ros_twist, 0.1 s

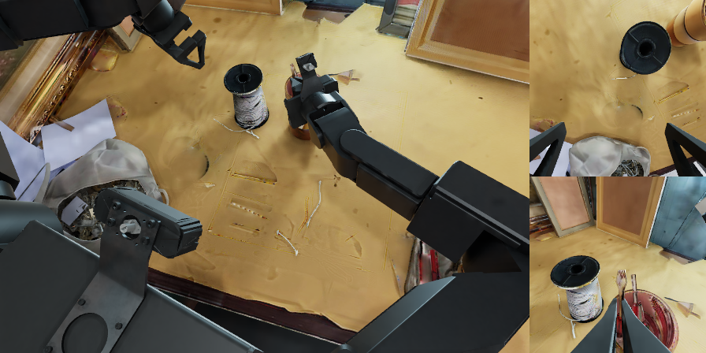R 622 66 184, 61 75 -27, 78 -62 3, 4. L 559 274 252, 20 -6 -98, -30 -95 0, 99. Base. Camera 169 -178 759, 37 31 -88, 47 -88 -11

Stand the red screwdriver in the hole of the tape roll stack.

right_twist: {linear: {x: 0.011, y: -0.007, z: -0.030}, angular: {x: -0.06, y: 0.03, z: -0.05}}
right_gripper: {position: 0.000}
left_twist: {linear: {x: 0.000, y: 0.000, z: 0.000}, angular: {x: 0.00, y: 0.00, z: 0.00}}
left_gripper: {position: 0.100}
cmd_vel: {linear: {x: 0.000, y: 0.000}, angular: {z: 0.00}}
